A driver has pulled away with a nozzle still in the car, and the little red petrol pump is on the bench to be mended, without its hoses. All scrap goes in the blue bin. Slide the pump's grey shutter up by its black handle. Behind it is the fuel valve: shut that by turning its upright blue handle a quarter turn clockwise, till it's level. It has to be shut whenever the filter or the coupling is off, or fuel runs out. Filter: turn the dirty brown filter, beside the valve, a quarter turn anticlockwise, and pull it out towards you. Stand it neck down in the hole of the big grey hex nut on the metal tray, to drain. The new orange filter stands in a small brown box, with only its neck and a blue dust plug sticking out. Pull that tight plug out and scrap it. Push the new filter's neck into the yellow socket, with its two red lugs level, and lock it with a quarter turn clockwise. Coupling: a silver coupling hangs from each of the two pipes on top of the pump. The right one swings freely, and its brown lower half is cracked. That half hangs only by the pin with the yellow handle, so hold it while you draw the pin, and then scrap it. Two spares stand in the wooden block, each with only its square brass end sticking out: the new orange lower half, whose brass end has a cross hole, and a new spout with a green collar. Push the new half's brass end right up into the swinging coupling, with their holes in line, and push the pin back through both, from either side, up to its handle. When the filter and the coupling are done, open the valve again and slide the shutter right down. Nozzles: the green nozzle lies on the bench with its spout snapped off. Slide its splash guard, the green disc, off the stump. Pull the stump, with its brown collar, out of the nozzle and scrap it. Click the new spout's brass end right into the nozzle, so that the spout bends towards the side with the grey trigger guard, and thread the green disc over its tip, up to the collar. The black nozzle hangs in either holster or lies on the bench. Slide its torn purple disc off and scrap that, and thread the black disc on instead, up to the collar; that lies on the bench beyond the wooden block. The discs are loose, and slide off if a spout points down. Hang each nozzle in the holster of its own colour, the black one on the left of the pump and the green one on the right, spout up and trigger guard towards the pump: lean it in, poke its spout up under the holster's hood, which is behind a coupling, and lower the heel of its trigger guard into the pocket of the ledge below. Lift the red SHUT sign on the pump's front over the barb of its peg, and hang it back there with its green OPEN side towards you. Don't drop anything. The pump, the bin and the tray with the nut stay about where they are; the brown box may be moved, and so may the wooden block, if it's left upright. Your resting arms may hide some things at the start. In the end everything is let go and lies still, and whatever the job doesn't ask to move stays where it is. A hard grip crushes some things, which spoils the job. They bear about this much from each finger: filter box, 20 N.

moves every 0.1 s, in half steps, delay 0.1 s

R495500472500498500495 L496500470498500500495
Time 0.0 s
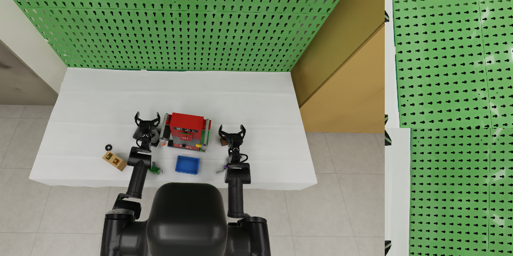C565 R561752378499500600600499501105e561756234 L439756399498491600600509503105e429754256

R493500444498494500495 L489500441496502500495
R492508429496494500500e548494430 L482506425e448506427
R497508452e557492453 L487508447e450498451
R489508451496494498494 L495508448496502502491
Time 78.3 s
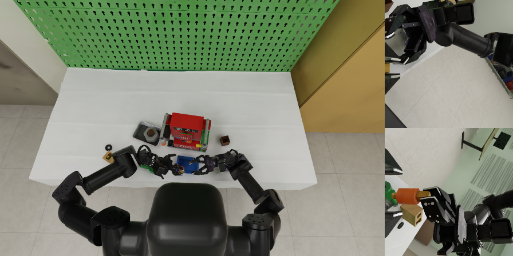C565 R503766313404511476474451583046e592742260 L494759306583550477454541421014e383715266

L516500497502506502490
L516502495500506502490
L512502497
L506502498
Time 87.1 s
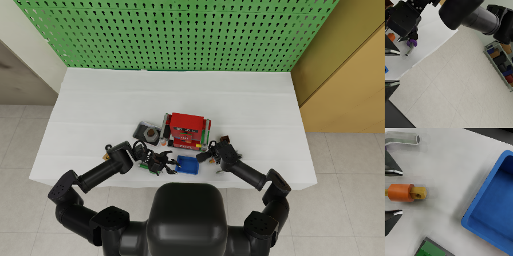C565 R543800336503600501462500593043e598728274 L488754308582551474450540423033e381712266

R502484502
R502484502
R504484502
R504486502
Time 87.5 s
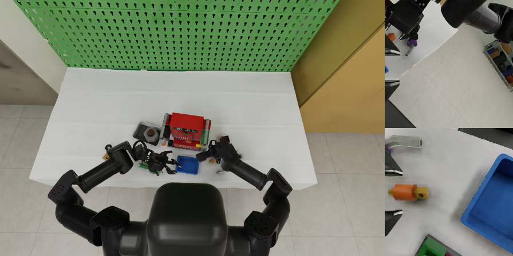C565 R543798336503600501462500593043e598727274 L488754308582551474450540423033e381712266

R504492502
R504498502
R504500500
hold
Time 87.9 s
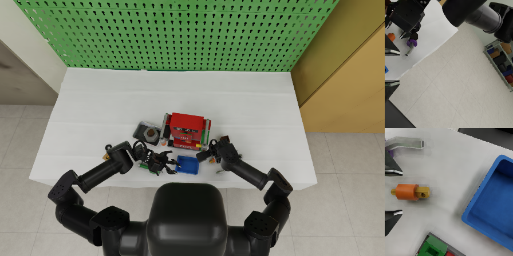C565 R543797336503600501462500593043e599727274 L488754308582551474450540423033e381711266

hold
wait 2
R495502478503510512500 L507490510514494495500
R488506455507518526500 L515482521529488489500
R487510443506518530500 L519478519533488490500
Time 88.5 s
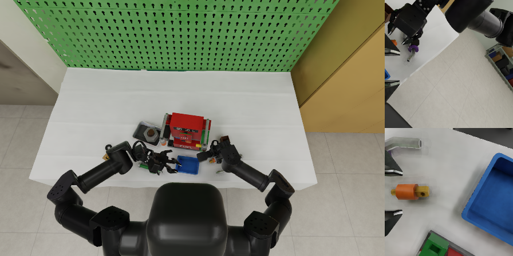C565 R542796334494600505469493595043e602727269 L490751311585550484456550426033e380711265

R487506445506518530500 L519480517532488492500
R486492455506520532500 L519478519533486490500
R488484463504520530500 L517480519531486490500
R487474477506520530500 L517480517531486490500
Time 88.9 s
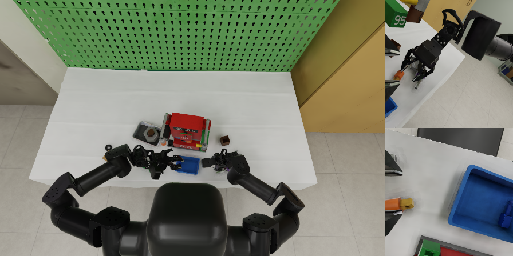C565 R539794326473595514485482597043e609729256 L494747316589545505467571437033e378709262

R487468483506518532500 L519480517533486490500
R489466485506518530500 L519480517533488490500
R491466487506520530500 L519480517531488490500
R489466485506520530500 L519480519531486490500
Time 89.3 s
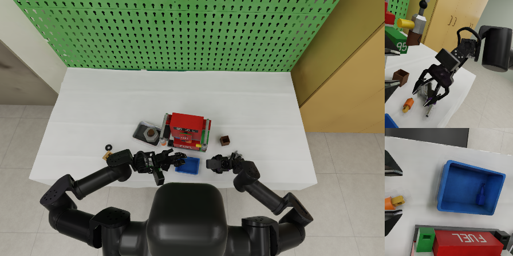C565 R536786324455586525504475597043e613729245 L497742321591534524479587454033e377709260

R489466485506520530500 L521480517531486490500
R487466485506520532500 L523478515531486490500
R489466485506520532500 L523478513531488490500
R491466485506520530500 L523480511531488488500
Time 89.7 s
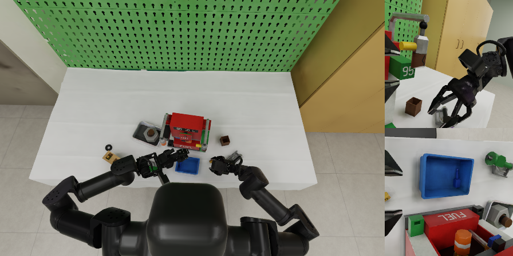C565 R533778323441572537524472593043e615729232 L501736326589520541489597476033e378712259

R489466485506520530500 L523482515531486488500
R487466485506520532500 L525482513529488489500
R487466485506520532500 L525480513529488487500
R489466487506520532500 L516490507517494491500
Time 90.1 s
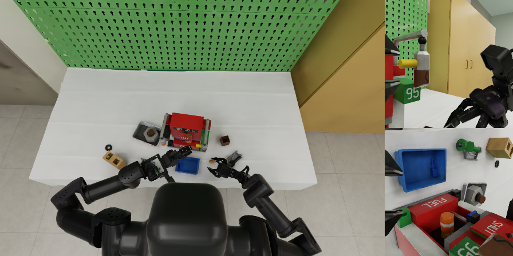C565 R531770321433554550543473586043e612730220 L505731331585501552499600500033e381718260

R489466487506520532500 L508506498
R489466489506520532500e457520434 L502504498
R489464489506520532500e451520437 L502502496
R490456497506522532500 L502502496
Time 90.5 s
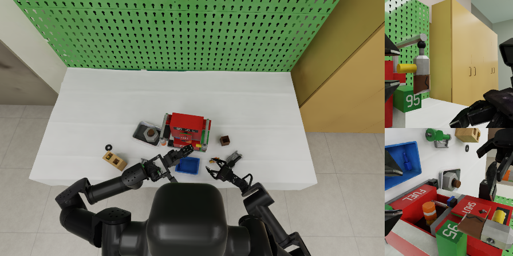C565 R528761320430535563560480578043e605733208 L505731331585499553500600501033e383720260

R490450501506520532500 L502502496
R489442511508518530500 L502502496
R491446518507518526500
R493454516505514520500
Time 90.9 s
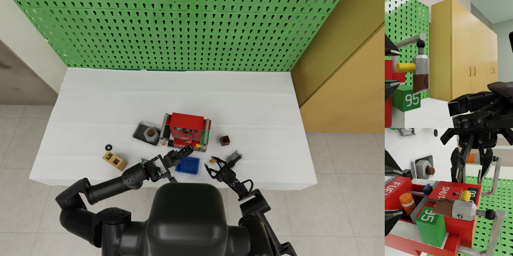C565 R526750322434517574573490568043e597736202 L506732330585499553500600501033e383720260

R493462514503508516500
R495466514503508514500
R495470514503508512500
R495478510501506510500
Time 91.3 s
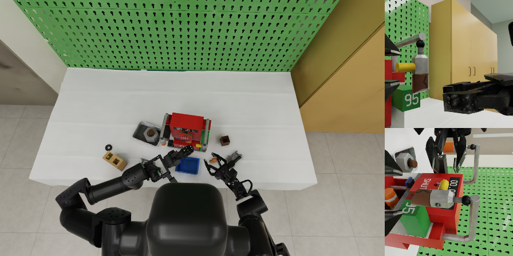C565 R525743325437509577577495563043e593739201 L506732330585499553500600501033e383720260

R498482508502504506500
R498484506502504506500
R498484508502504506500
R498484508502504506500
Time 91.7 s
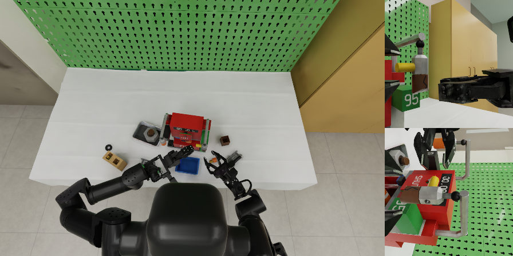C565 R525740326439506579579497561043e591741201 L506732330585499552500600501033e383720260

R498484506502504506500
R498490504
R498496502
hold
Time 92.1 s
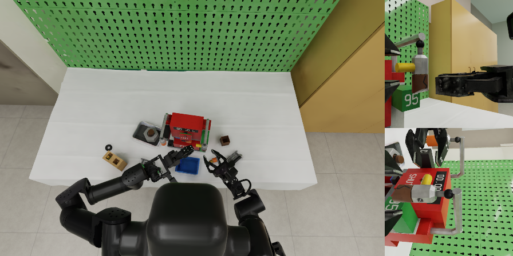C565 R525738327440504580580499560043e589742202 L506732330585499552500600501033e383721260

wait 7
R493500514 L514500509
R485500523 L523500515498498498500
R485498523 L523498517
R487498519500500498500 L519500513
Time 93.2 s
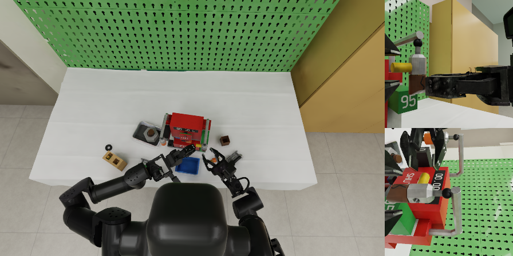C565 R522738330440504580580500560043e588744205 L509732332585499553501600500033e386723262

R491500516 L513500513
R493500514 L511500513
R495502510 L506500508
R495502510 L506500506
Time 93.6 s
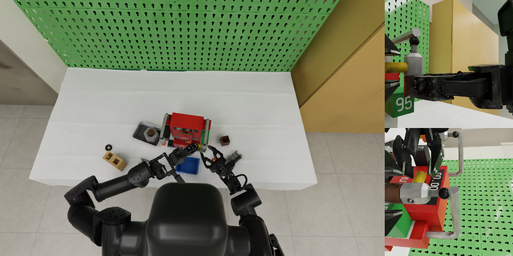C565 R521738333440504580580499560043e587746208 L512731334585499553502600500033e388726264

R493502510 L508500508
R493502512 L509500511
R496502508 L506500508
R500502504 L502500504
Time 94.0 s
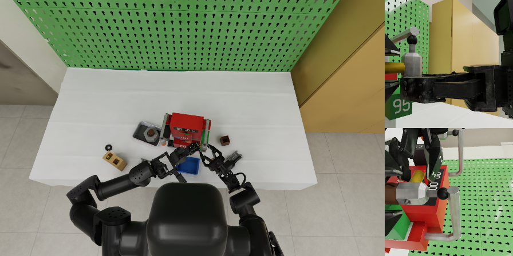C565 R519738334440504580580499560043e586747210 L513731335585499553502600500033e389727265

hold
hold
hold
R500502500498500498460 L500500504500500500467
R500500500498500498460 L500500504500500500467
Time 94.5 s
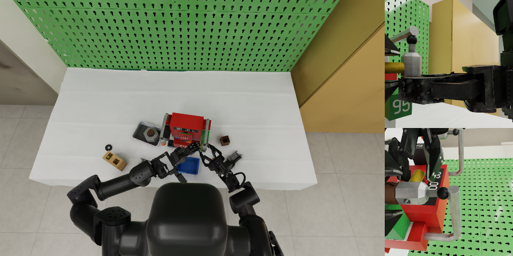C565 R519739334440505580580499560031e586747211 L513731335585499553501600500021e390727265

R500496500502500500470 L500500502500500500479
R500498500502500500473 L500502500500500500486
R500498500500500500473 L500500500500500500486
R500498500500500500473 L500500500500500500486
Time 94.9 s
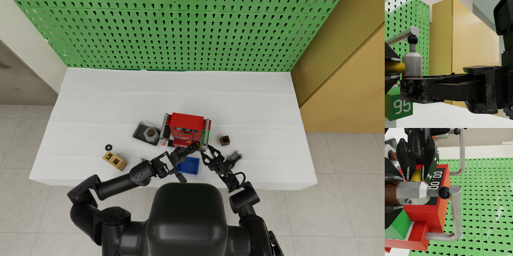C565 R519739335441505580580499560028e586747211 L513731335585499553501600500014e390727265

hold
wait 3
L486500501
L472500505
L478502505
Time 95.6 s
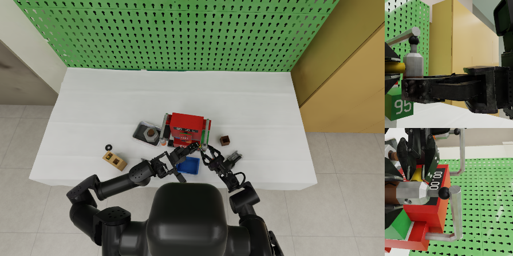C565 R519739335440505580580499560028e586747211 L511731335585498553502600500014e388725264

L480502503
L476500503
L476502505
L486500503
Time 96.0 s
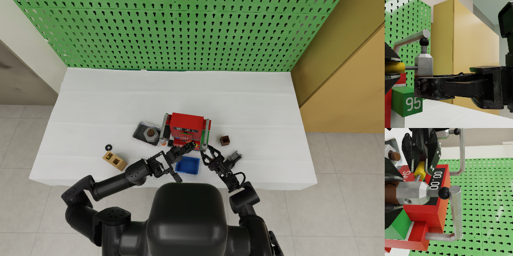C565 R519739335441505580580499560028e586747211 L507731336585499553501600500015e386723263

L488500503
L484500503
L482500503
L482502503
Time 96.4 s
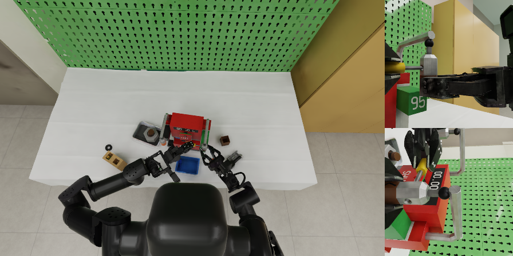C565 R519739335441505580580499560028e586747211 L505731336585499553501600500015e384721262

L484500503
L490500503
L496500502
hold
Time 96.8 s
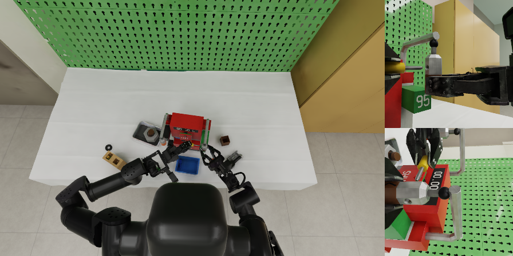C565 R519739335441505580580499560028e586747211 L503732337585499553501600500015e383720262

hold
R500528500
R500556500
R488574493486502499490
R477578489474506499490
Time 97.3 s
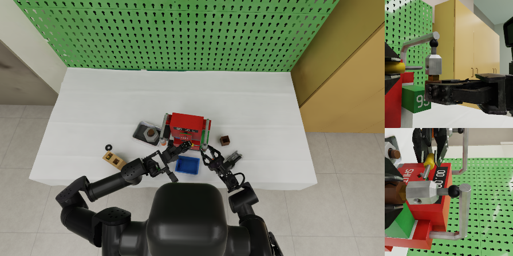C565 R519746335442506581581500559028e584747210 L503732337585499553501600500015e383720262

R467570486468508500490
R459570482464508502490
R469546486476504501490
R469546488476504501490
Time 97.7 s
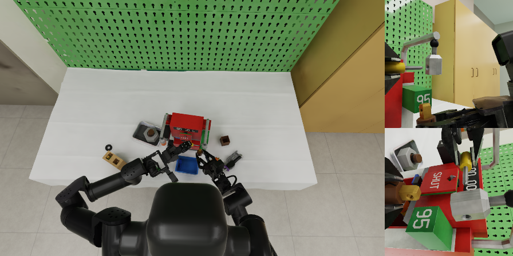C565 R513757333446522581584511553028e579749209 L503732337585499553501600500015e383720261

R465562486468508500490
R469546486476506503490e485508513
R469544488476506503490e489508519
R465564484468506498490
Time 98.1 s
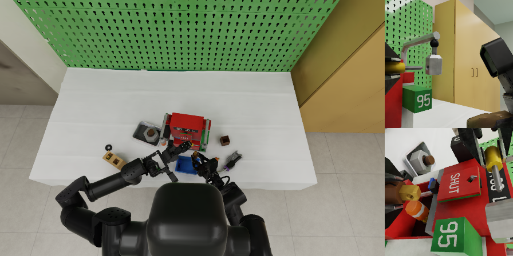C565 R508767331451536579587521544028e573751211 L503732337585499553501600500015e383720261

R467548486476504501490
R469544488476504501490
R465562484466508500490e466512528
R469546486476506503490e487508527
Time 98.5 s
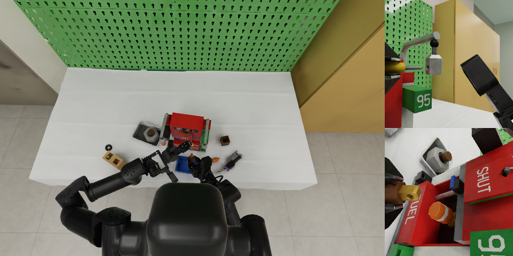C565 R502778329456552573589530533028e567754215 L503732337585499553501600500015e383720261

R471548488478502501490
R471564486472504499490
R471556488478504501490e481506523
R482550491488502501490e513502519
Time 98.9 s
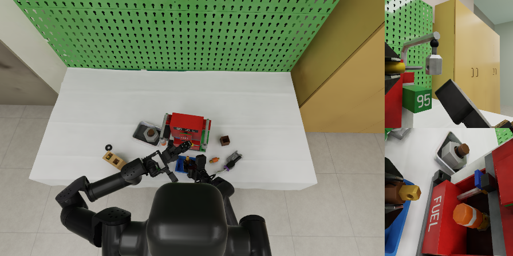C565 R497787328458562566590535525028e562755219 L503732337585499553501600500015e383720261

R492552492492498498490
R495548490494498498490
R494534492e527498513
R497532490e535498516
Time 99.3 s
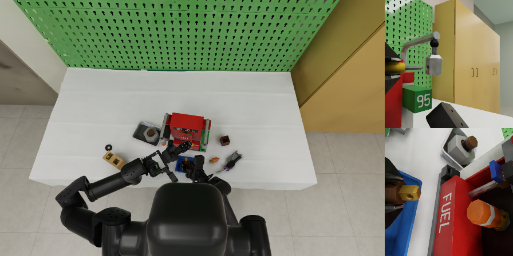C565 R496794328458563565590537523028e564755221 L503732337585499553501600500015e383720261

R501530490
R497528490
R497526490
R498524492e525498517
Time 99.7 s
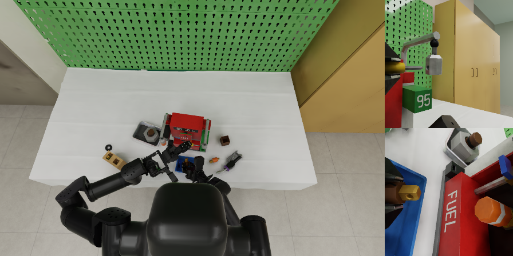C565 R496798328458563565590536523028e569755224 L503732337585499553501600500015e383720261

R498524492e529496520
R498524492
R497518490
R497512490
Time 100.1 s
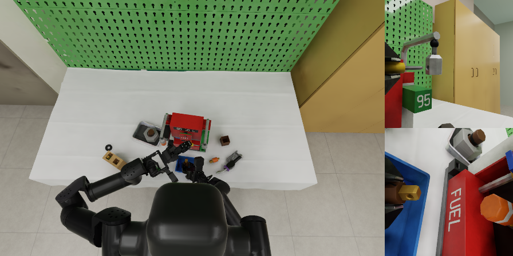C565 R496800328458563565590536523028e571755225 L503732337585499553501600500015e383720261

R498510492496498498514
R498510492496498498514
R498508494498498498512
R498506494
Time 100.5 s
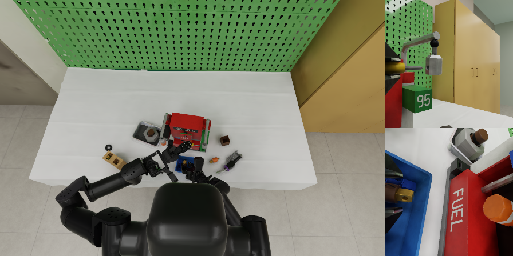C565 R496801327458564564590536524040e571755226 L503732337585499553501600500015e383720261

R498504496
R498504496
hold
hold
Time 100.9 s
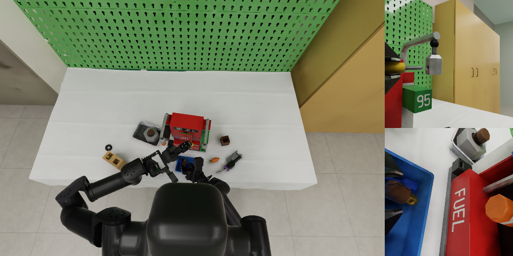C565 R496801327458565564590535524041e572754226 L503732337585499553501600500015e383720261

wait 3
R500458496
R502416494500498500500
R513424485500486494500
R526458469501476486500e559486527
R538486464501470480500e573480530
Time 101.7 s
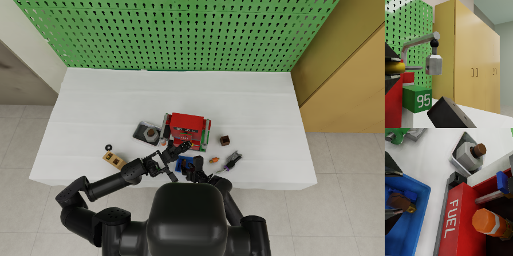C565 R497790321455568558589532532041e576753227 L503732337585499553501600500015e383720261

R536500462501466478500
R534504466501468480500
R534504470501468480500
R535504480499466480500
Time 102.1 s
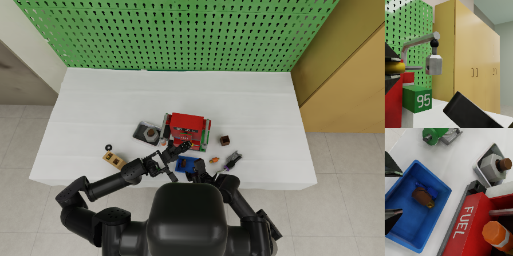C565 R504791313453575546583519553041e589749234 L503732337585499553501600500015e383720261

R534502492501466480500
R536502508503468480500
R535504514501468478500
R539504526501468478500
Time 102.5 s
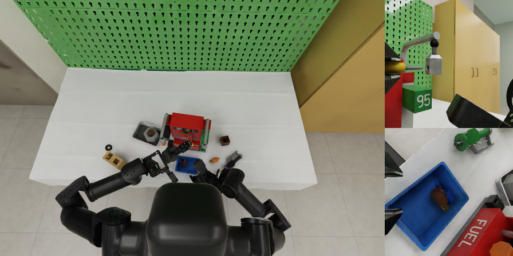C565 R510793311454582533569509572041e597742245 L503732337585499553501600500015e383720261

R536502534501468480500
R540504536501468478500
R538504536503468478500e530434586
R540504538503466478500e526428581
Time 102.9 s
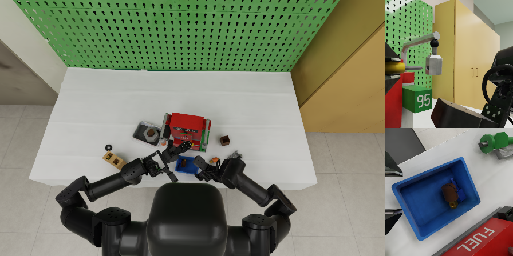C565 R518795316460589520547501588041e603731262 L503732337585499553501600500015e383720261

R542504538503466478500
R540502538503468478500
R538504534501468478500
R538502536501468478500
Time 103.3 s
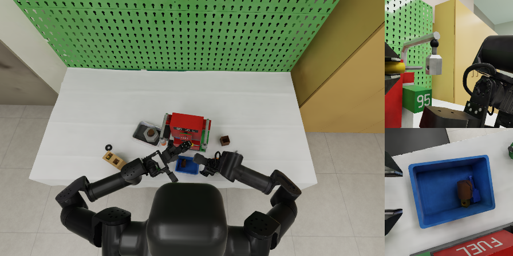C565 R525797322470595511524497597041e605719275 L503732337585499553501600500015e383720261

R540502536503468478500
R540504536503466478500
R538504534501466478500
R536504536501468480500
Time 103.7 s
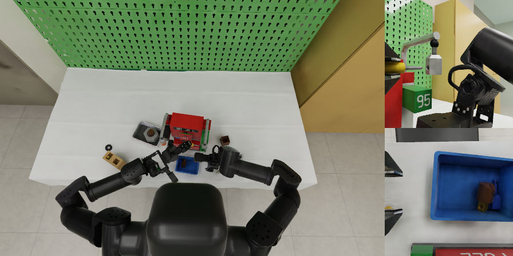C565 R532798327481598505502495600041e604711283 L503732337585499553501600500015e383720261

R534504534501468480500
R523502521501482488500
R519500519501484490500
R521502519501478488500
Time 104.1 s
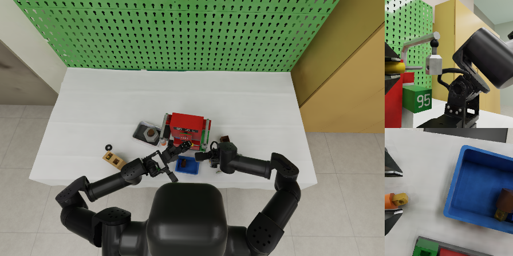C565 R537800331490600502484497599041e601705288 L503732337585499553501600500015e383720261

R521502523501480486500
R513500515500490492500
R509498513500490494500
R511500511500488494500
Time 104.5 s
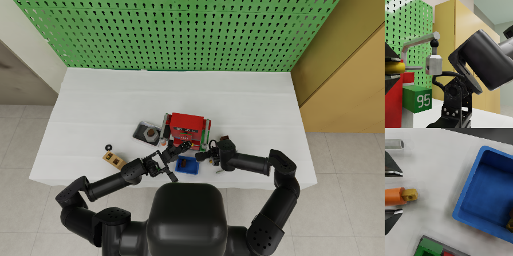C565 R540800334497600501473498596041e600702290 L503732337585499553501600500015e383720261

R511500513500488494500
R511500511500490494500
R511500513500490494500
R509500511500490494500
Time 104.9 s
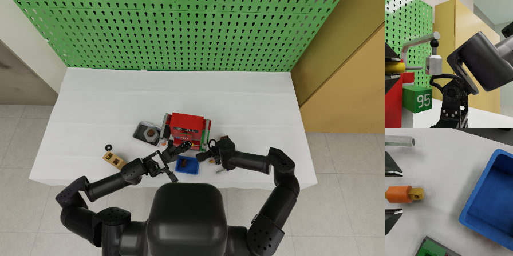C565 R542801335502600501465500594041e599700292 L503732337585499553501600500015e383720261

R506498508500494496500
R500498504
hold
hold
